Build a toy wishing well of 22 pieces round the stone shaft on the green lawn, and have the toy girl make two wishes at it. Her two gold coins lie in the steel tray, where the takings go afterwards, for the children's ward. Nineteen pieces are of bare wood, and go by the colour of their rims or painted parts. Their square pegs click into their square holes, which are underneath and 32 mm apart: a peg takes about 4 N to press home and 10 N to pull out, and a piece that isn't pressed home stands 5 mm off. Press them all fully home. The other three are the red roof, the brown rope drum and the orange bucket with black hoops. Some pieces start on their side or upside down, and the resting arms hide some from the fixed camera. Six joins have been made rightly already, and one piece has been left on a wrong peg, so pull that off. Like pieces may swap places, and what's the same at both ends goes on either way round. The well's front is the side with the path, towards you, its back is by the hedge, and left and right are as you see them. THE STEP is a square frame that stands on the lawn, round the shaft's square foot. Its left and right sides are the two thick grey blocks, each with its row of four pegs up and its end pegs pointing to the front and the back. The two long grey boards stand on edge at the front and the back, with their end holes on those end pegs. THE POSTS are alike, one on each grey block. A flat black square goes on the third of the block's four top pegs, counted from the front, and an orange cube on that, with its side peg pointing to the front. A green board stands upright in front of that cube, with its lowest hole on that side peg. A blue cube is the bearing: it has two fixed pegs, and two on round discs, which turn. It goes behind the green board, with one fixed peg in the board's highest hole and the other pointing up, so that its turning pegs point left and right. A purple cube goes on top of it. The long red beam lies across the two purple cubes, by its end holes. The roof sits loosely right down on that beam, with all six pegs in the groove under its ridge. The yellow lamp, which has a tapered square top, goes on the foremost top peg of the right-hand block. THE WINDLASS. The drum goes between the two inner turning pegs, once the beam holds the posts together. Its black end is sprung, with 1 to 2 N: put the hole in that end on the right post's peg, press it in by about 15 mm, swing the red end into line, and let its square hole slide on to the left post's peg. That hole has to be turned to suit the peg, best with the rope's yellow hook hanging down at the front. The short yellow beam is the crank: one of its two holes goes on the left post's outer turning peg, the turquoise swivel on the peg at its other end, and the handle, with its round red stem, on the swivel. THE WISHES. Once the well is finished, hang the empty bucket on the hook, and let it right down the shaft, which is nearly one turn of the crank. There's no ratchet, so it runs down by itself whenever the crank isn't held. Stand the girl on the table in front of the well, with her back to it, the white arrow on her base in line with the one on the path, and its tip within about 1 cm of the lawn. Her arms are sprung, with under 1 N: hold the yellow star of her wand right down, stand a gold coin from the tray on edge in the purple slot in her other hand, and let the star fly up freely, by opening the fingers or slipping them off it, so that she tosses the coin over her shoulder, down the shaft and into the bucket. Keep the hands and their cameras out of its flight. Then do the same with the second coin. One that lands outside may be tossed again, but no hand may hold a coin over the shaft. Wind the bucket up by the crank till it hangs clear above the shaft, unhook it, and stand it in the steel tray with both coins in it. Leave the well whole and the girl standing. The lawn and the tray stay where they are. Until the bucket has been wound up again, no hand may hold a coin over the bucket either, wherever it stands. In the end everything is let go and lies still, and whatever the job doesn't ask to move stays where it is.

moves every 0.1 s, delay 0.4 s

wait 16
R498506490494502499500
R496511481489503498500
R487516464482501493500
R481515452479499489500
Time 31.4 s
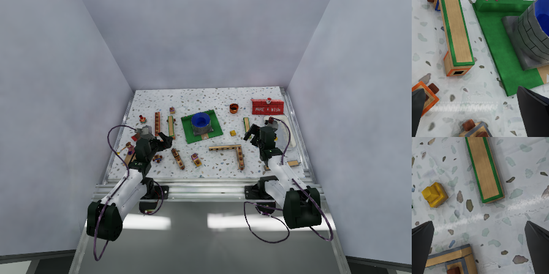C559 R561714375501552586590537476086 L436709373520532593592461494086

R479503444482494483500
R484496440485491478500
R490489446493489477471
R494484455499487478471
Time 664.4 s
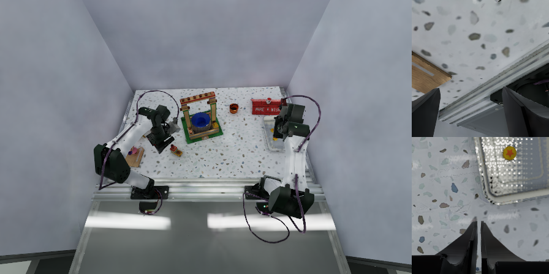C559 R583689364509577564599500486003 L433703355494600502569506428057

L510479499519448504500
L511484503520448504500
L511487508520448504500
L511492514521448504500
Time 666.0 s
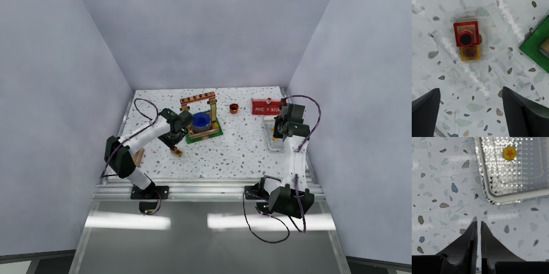C559 R583689364509577564599500486003 L453706363465591524557500582057

L483512505502499509500
L486507506502499508500
L487504506502499508500
L486504505502499509500
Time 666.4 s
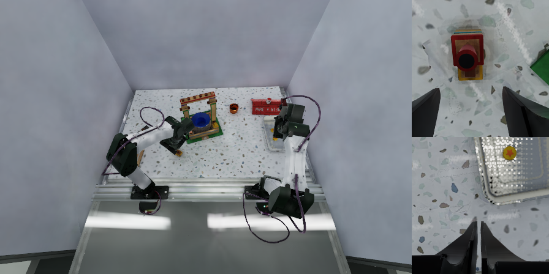C559 R583689364509577564599500486003 L451718363463590523553500585057

L486504504502500509500
L486504504502500509500
L486504504502500509500
L486504504501500509500
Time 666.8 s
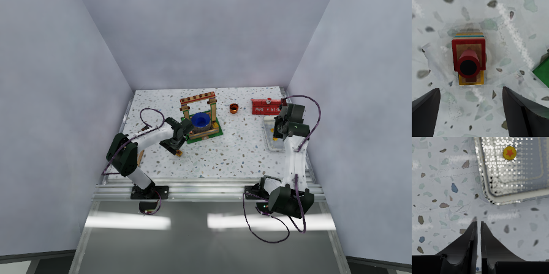C559 R583689364509577564599500486003 L451719363463590524553499585057

L486504504501499509500
L488504503501499508500
L488504503501499507500
L489503502501500507500
L489503502501500507500
L489503502501500507500
L489503502501500507500
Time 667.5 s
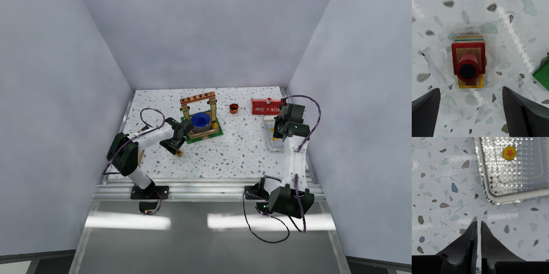C559 R583689364509577564599500486003 L450720364462589524553500585057

L489503502501500507500
L491503502500500506500
L493502501500499504500
L496501501
L497499500
L497499500
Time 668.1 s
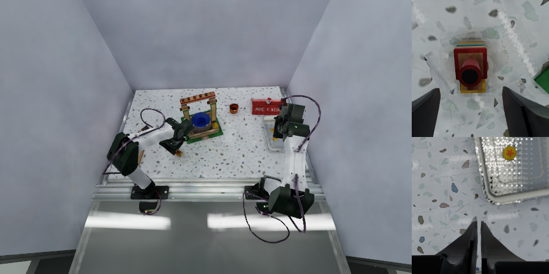C559 R583689364509577564599500486003 L449720364459588525553501585057

L498500500
L498500499
L498499499
L498505504501499500500
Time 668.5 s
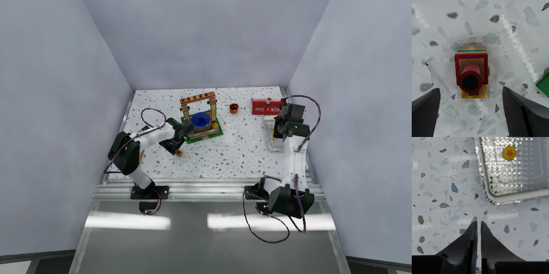C559 R583689364509577564599500486003 L448720364457587525553502585057

L498511508
L496518509
L497522509
L497521507
L498519506
L498515505
L498513504500502500500
L498510503
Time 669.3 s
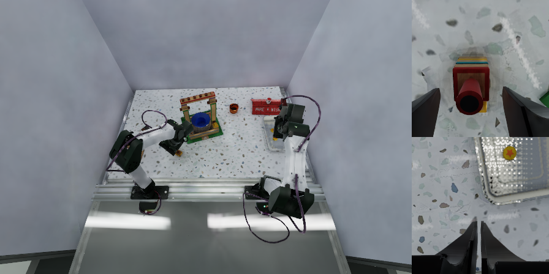C559 R583689364509577564599500486003 L446726366456586524551502586057

L497507502499501501500
L498504500
L500502500
hold
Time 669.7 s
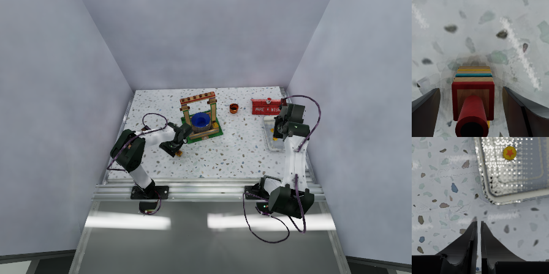C559 R583689364509577564599500486003 L445731366456586524551502586057

hold
L501500500500502500460
L501500501500502500460
L501500500500502500460
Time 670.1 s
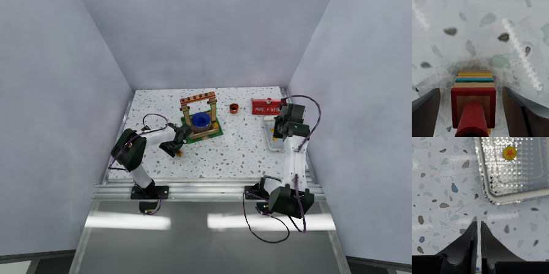C559 R583689364509577564599500486003 L444732366455586524551502586057

L501500500499502500469
L501500500499502500469
L501500500499502500469
hold
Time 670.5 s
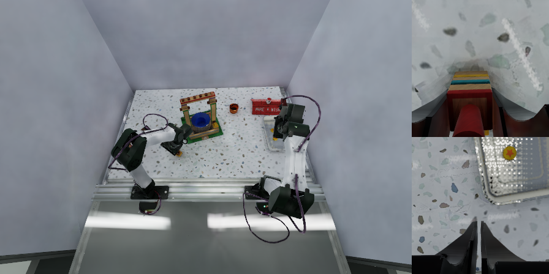C559 R583689364509577564599500486003 L444732366455586524551502586031

hold
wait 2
R503496518505500495540 L503487497498501499490
R507492535509500491540 L504475494497502499490
R498486558515498486540 L509461502498500488490
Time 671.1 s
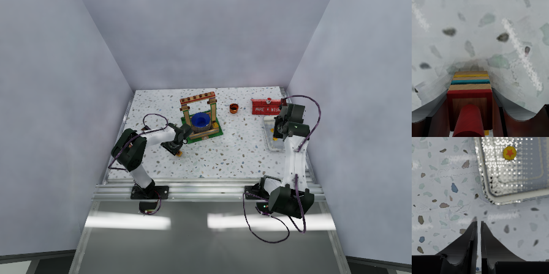C559 R583689364509577564599500486003 L444732366455586524551503586031

R489482573520496483540 L515449513501498476490
R470476578525494483540 L514449533510496460490
R458472578529494485524 L508455548517494451490
R444474569529495489505 L501459561527496450490
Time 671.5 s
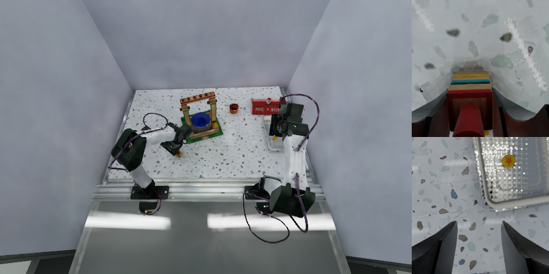C559 R583688368510574566599497488043 L444731365455586523553505585031

R436477562529496493500 L499459569534499452490
R428480549528497497500 L504453574541504457490
R424480539527498500500 L508441582547507460490
R421480525527498503500 L513430580551512465490
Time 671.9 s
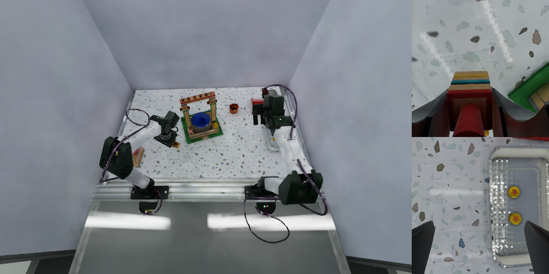C559 R570685388510559580599483501085 L441718374480594527542483589031

R419479515526499506500 L515422575553514468490
R419482502524499510500 L519421564552518472490
R419483495523499512500 L521424552550521475490
R421486484520499515500 L525428537547524478490
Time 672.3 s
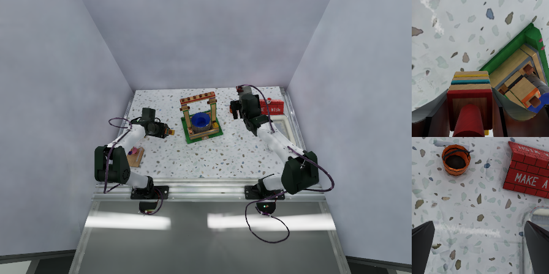C559 R544683402501541591597477510085 L434713392510584553522446581031

R422488477519499517500 L527428525546526480490
R423491470516498520500 L527434510544529483490
R423494466514498521500 L526440499542530486490
R426500468510496519500 L522452489537528490490
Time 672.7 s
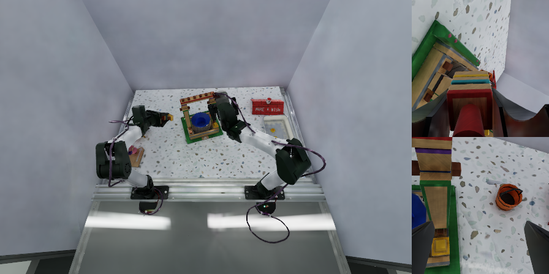C559 R515681401489522597596479516085 L435701409533553578512416553031

R429503470508495518500 L519461484533525494490
R444499492506496514500 L519471485526520496490
R457494510504497511500 L520478489521516497490
R478490524503501509500 L524483492514512497490
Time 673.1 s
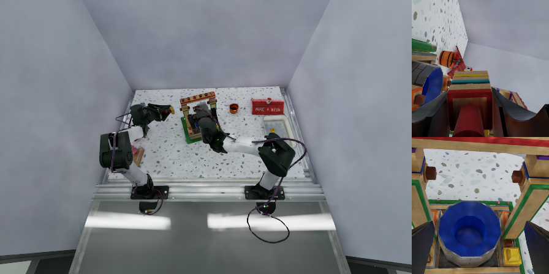C559 R487683391477508597596488524085 L440693415554522581505403523031

R491489528502502507500 L527485493509509497490
R497491520502502505500 L524483492507508498490
R497493511501500504500 L518482493507507498490
R494494503501499504500 L509483495506505498490
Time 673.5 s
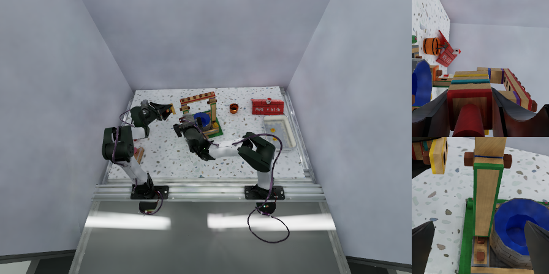C559 R469688387470503595595494530085 L443691415564506576503400506031

R493494501501499503500 L505483496506504498490
R493494501501499503500 L505483496506504498490
R494494501501499503500 L505483496506503498490
R494494501501499503500 L505483496506503498490
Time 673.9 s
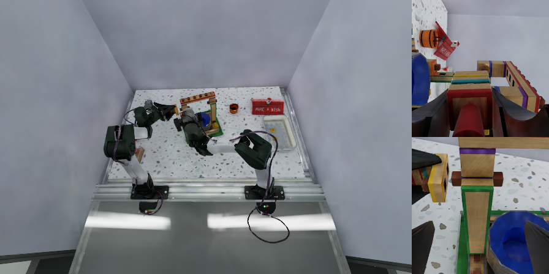C559 R470687393474501597596496526085 L448691414568505573503400504031

R494495501501499503500 L504484497506503498490
R494494501501499503500 L505484497506503498490
R494494501501499503500 L505485496506503499490
R494495501501499503500 L505485496506503499490
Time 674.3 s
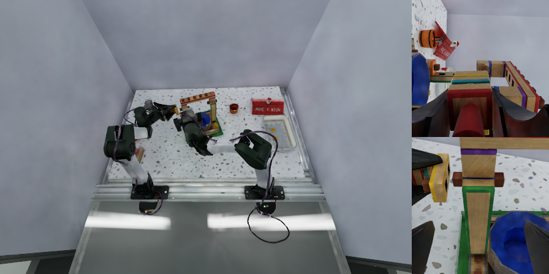C559 R470687393474501596596496526085 L448691414568505573503400504031

R494495501501499503500 L504486496505503499490
R494494501501499503500 L505486496505503499490
R494495501501499503500 L505486497505503499490
R494494501501499503500 L505486497505503499490
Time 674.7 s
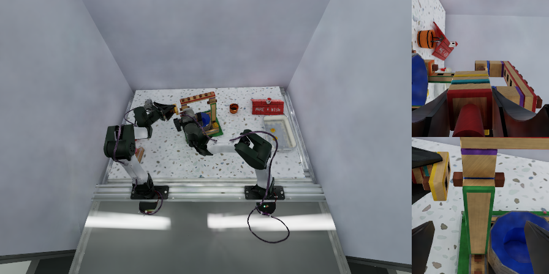C559 R470687393473501596596496527085 L448691414568504573502400503031

R494495501501499503500 L505486496505503499490
R494494501501500503500 L504486496505503499490
R494494501501500503500 L504486497505503499490
R494495501501500503500 L505486496505503499490
R494495501501499503500 L505486496505503499490
R494495501501499503500 L505486496505503499490
R494495500501499503500 L505486496505503499490
R495495501501499503500 L504486497505503499490
R495495501501499503500 L504487497505503499490
R495495501501499503500 L504488497505503499490
R495495501501500503500 L504489497504503499490
R495495501501500503500 L504490496504503499490
R495495501501500503500 L504491497503503500490
R495495500 L504492497503503500490
R495495500 L504492496503503500490
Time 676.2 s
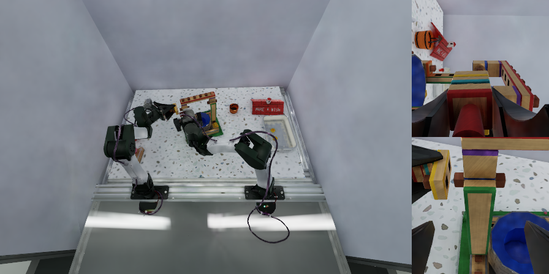C559 R469687393473501596596496527085 L448689414568502573502400502031

R495495500 L504492497503503500490
R495495500 L504492497503503500490
R495495500 L504492496503503500490
R496496500 L504492496503503500490
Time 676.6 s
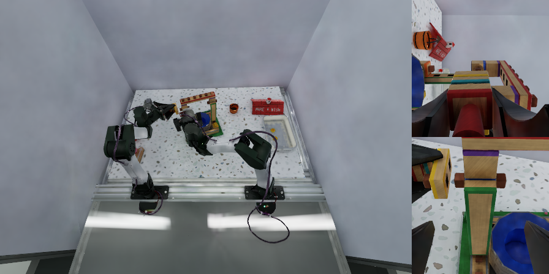C559 R469687393473501596596497527085 L448689414568502573501400501031

R497497499 L504492497503503500490
R498499499 L504492497503503500490
R498499499 L504492497503503500490
R498499499 L504492497503503500490
R498499499 L504492497503503500490
R498499499 L504492497503503500490
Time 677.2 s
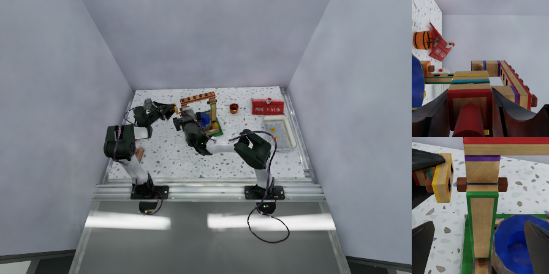C559 R469686394473500596596498527085 L448689414568502573501400501031

R498499499 L503493498502502500490
R498499499 L502494499
R498499499 L501494500
L500494500
L500494500
L500494500
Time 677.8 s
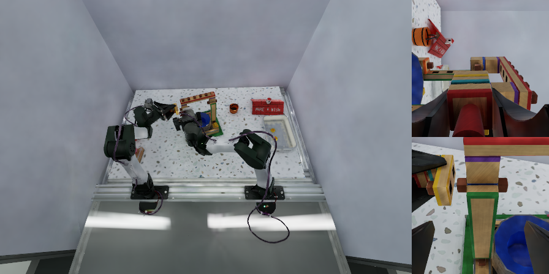C559 R469686394473500596596498527085 L449689413570501572501400500031

L500494500
L500494500
L500494500
L500494500
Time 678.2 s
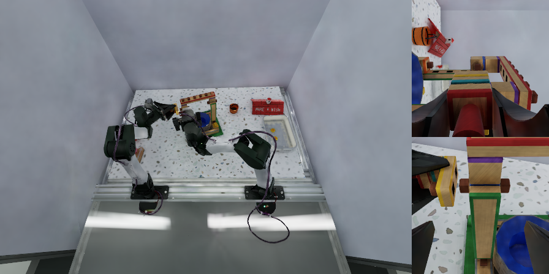C559 R468686393473500596596499527085 L449689413570501572501400500031

L500495500
L500496501
hold
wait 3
L501505501499500499490
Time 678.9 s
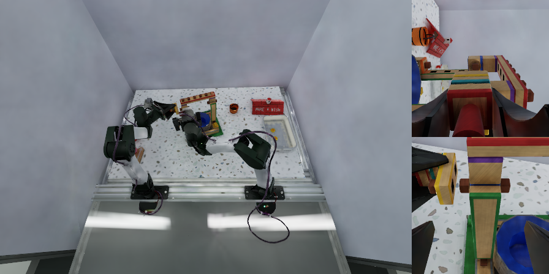C559 R468686393473500596596499527085 L449687413570500571501400499031

L502510501497500499490
L503511501497500499490
L503511501
L502511502
L500510502
L499507502499499500490
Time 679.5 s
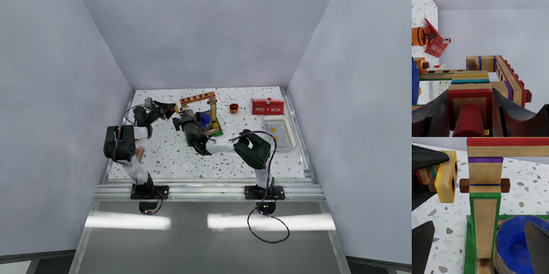C559 R468686393473500596596499527085 L450687413570500571501400499031

L498504501
L498505501
L498505502
L498505501
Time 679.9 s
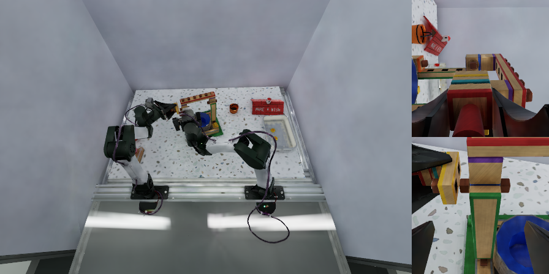C559 R468686393473500596596499527085 L450687413571500571501400499031

L498505502
L498505501
L498505502
L498505502
L498505501
L498505501
L498505502
L498505502
L498505502
L498505501
L498505501
L498505501
L498505501
L498505501
L498505501
L498505501
L498504501
L498504501
L498504501
L499504501
L499504501
L499504501
L499504501
L499504501
L499504501
L499504501
L499504501
L499504501
L499504501
L500504500
L500503500
L500502500
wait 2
L500500502502498500490
L499499504503497501490
L500499503502497501490
L500500501
L502500500
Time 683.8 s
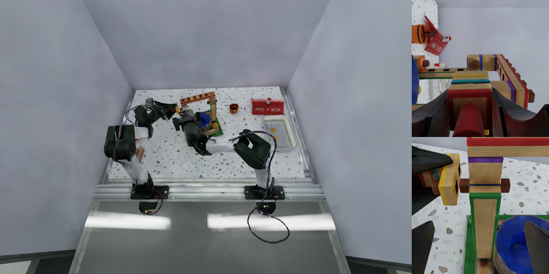C559 R468686393473500596596499527085 L450687413571500571501400500031

L504501499501500501490
L505501498
L507501497501501501490
L508501497500502501490
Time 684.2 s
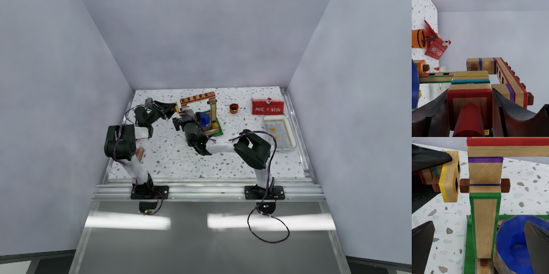C559 R468686393473500596596499527085 L450687414569499572501400498031

L508501497
L507501497
L506501497
L505501497
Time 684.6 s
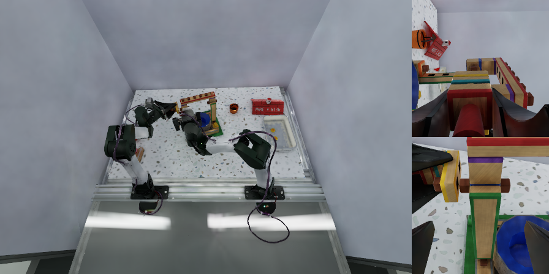C559 R468686393473500596596499527085 L450687414569499572501400498031

L505501498
L505501498
L505501498
L504501498
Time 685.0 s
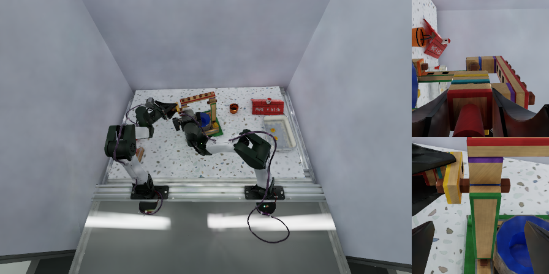C559 R468686393473500596596499527085 L451687414570499571501400498031

L504501498
L504501498
L503501497
L503501497
L503501497
L503501497
L503501497
L502501497
L502501497
L501501498
L501501498
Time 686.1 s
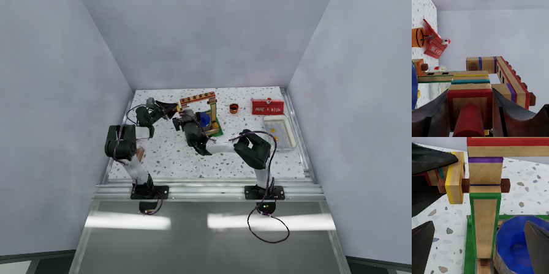C559 R468686393473500596596499527085 L452687414570499572501400498031

L501501498
L501501498
L501501498
L501501498
L501501498
L501501498
L500501498
L500501498
L501501498
L501501498
R496501505500499500500 L501501498
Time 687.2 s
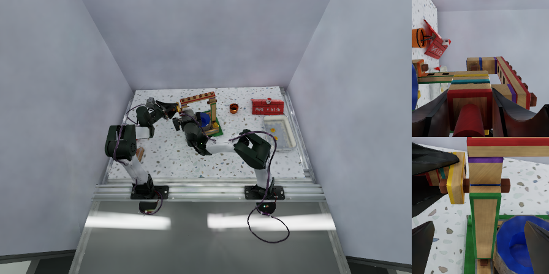C559 R468686393473500596596499527085 L452687414570499572501400498031

R492501510501498500500 L501501498
R490502516 L501501498
R490502521500499499500 L501501498
R493499523 L500501498
R496497523 L500501498
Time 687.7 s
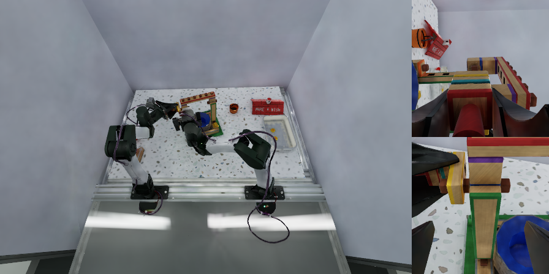C559 R468686394473500596596499527085 L452687414569500572502400498031

R497499519
R498502516500500499500
R498504513
R499503510
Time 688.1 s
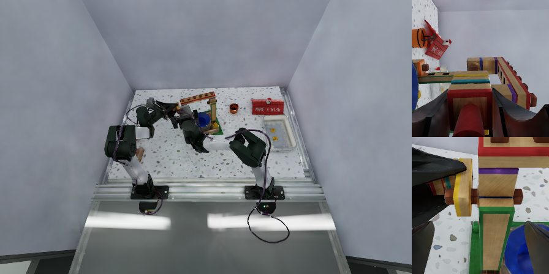C559 R464686399472499596596499528085 L452687413569500572502400498031

R500500508
R501497506500501500500
R502498505
R502500504
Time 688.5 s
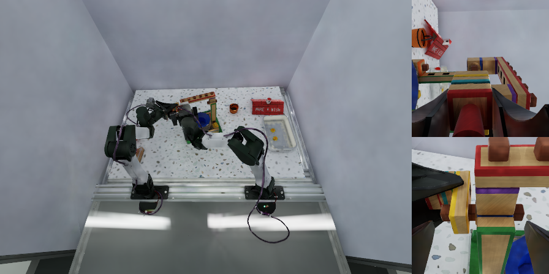C559 R463686403472498596596500528085 L452687413569500572502400498031

R502501504
R502501504
R502501504
R502501504
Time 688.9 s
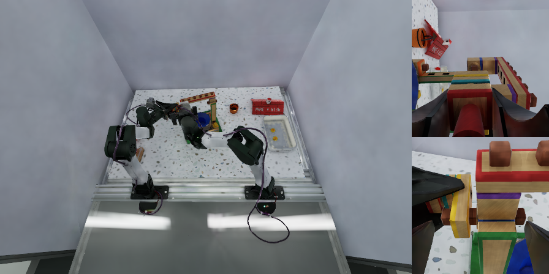C559 R463686403472498596596500528085 L452687413569500572502400498031

R502501504
R502501503
R501502502
hold
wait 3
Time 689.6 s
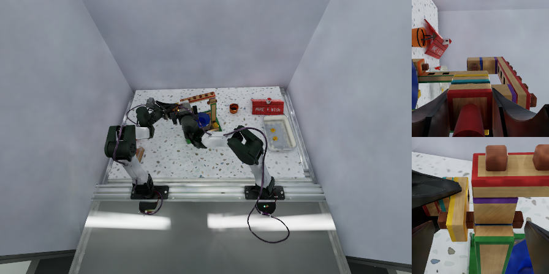C559 R463686404472498596596500528085 L452687413570500572502400498031

R500500500500500500460
R500500500500500500460
R501500500500500499460
R502500501500501500460
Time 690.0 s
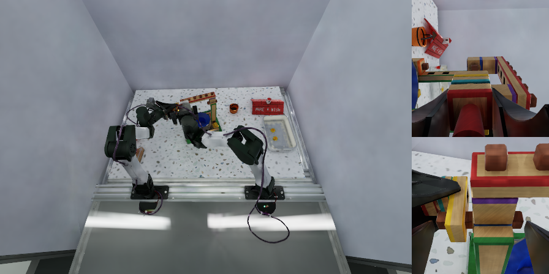C559 R463686404472498596596500528085 L452687413570500572502400498031

R502499501500501500460
R502500501500501500460
R502500501
R502499501
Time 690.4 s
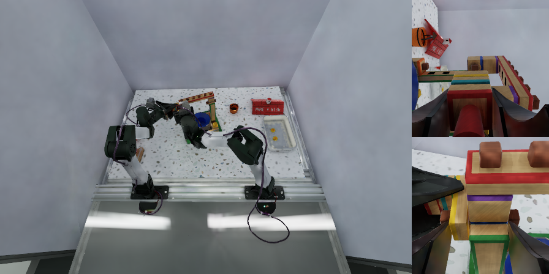C559 R463686404471499596596499529051 L452687413570500572502400498031

R502499501
hold
R502500501
hold
hold
R502500501
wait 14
L500501500500500500521
L500501500500500500521
L500501500500500500520
R497499497 L498497504
R497499497 L497493506502496500500
R497499497 L496493507503496500500
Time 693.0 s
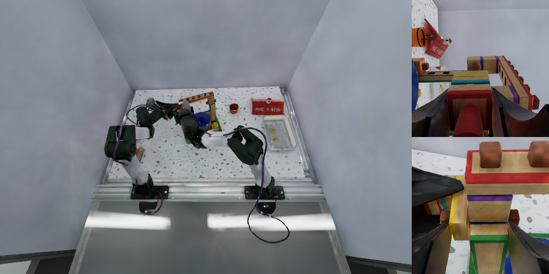C559 R463686404472499596596499528051 L453688413570500571502400498040

R497499497 L496493507503496500500
R497499497 L496492507503496500500
R497499498 L496492507503496499500
R498499499 L488493498502498499500
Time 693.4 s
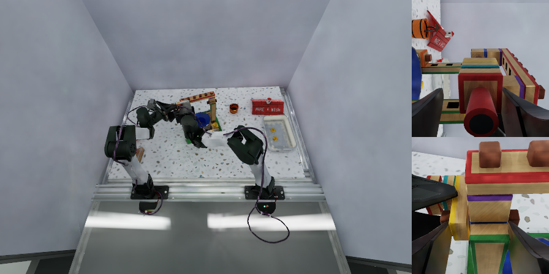C559 R464686405473499596596500527051 L453689411572502569502400500051

L480494488502500499500
L473494481
L468493478
L465495481504497501506
L465496483505496504506
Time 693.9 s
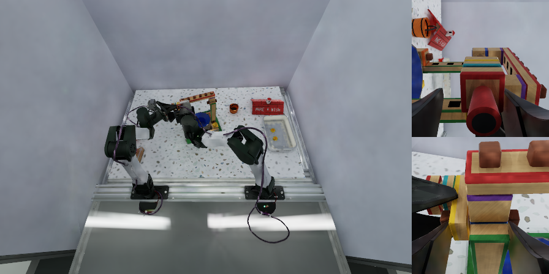C559 R464686405473499596596500527051 L453690410573502569502400501051

L459500495507492510500
L452504506507487516500
R499500499500499499528 L451510519506484521500
R499500499500499500528 L452515527504483524500
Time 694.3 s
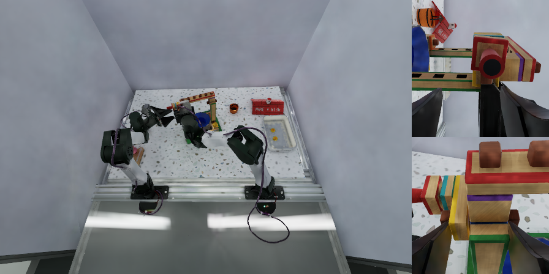C559 R464686405473499596596500527051 L444691403573503568501400503055

R499500500500499500526 L456517534502484527500
L455518537502483530500
R503498489500500502500 L452526535498485537500
R507497478500501503500 L448535533495486542500
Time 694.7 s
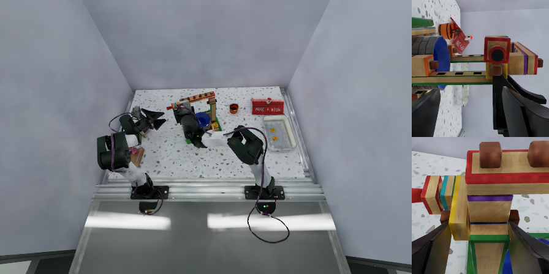C559 R464686405473499596596499527063 L432694402566509574514401500057

R510499465499501502500 L444539526490491549500
R512499454499501501500 L442544519486495554500
R528494454498500497500 L444543506482502556500
R544492460496500493500 L447539495480508556500
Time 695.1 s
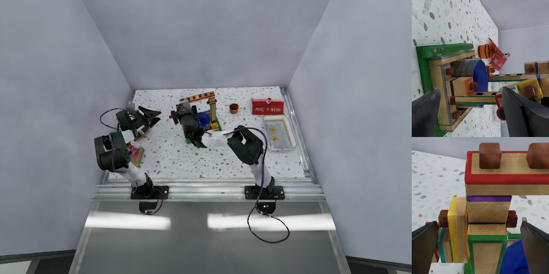C559 R464686405473499596596497526078 L423699409555524580540408500057

R566493485493502488500 L452532483478514553500
R578496507490503485500 L454526475476519551500
R586504523487505484500 L459519468475524548500
R590516528483504483500 L461513464474528546500
